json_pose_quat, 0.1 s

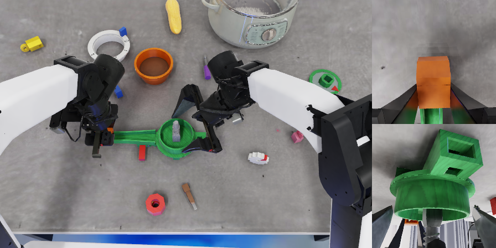R 322 12 54, -21 68 -70, -95 -30 0, 88. L 317 185 34, 2 1 -100, 100 2 2, 31. Camera 4 -1 706, 46 0 -89, 3 -100 2
{"right": {"position": [0.322, 0.012, 0.054], "rotation": [0.228, -0.744, 0.546, 0.311], "gripper": 0.088}, "left": {"position": [0.317, 0.185, 0.034], "rotation": [0.002, 0.700, 0.714, 0.011], "gripper": 0.031}}

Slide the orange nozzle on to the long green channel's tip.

{"right": {"position": [0.321, 0.017, 0.047], "rotation": [0.229, -0.744, 0.548, 0.306]}, "left": {"gripper": 0.000}}
